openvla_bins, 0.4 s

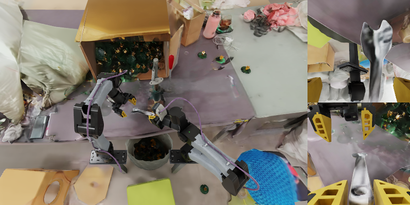R -8 66 882, -77 -26 58, 55 -73 40, 24. L -140 39 937, 49 62 61, 54 -77 34, 75. Camera 1002, 1 -49 -87

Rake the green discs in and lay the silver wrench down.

174 125 122 122 138 123 0 102 117 125 160 106 171 206
